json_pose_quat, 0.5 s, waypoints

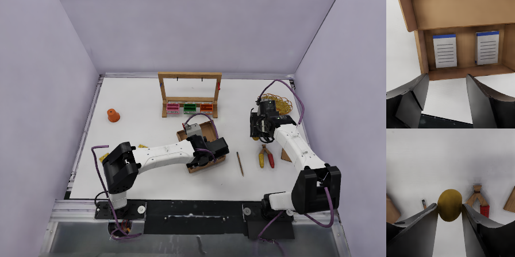R 314 -274 131, 50 -5 -86, -4 -100 3, 32. L 204 -8 105, 54 11 -84, 31 -95 7, 56. Camera -149 10 974, 50 0 -87, 1 -100 1
{"right": {"position": [0.314, -0.274, 0.131], "rotation": [0.021, 0.965, -0.016, 0.261], "gripper": 0.032}, "left": {"position": [0.204, -0.008, 0.105], "rotation": [0.011, -0.945, -0.161, -0.286], "gripper": 0.056}}

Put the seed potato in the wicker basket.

{"right": {"position": [0.376, -0.317, 0.136], "rotation": [0.011, 0.960, -0.037, 0.276], "gripper": 0.021}, "left": {"position": [0.190, -0.017, 0.088], "rotation": [0.051, -0.949, -0.183, -0.252], "gripper": 0.057}}
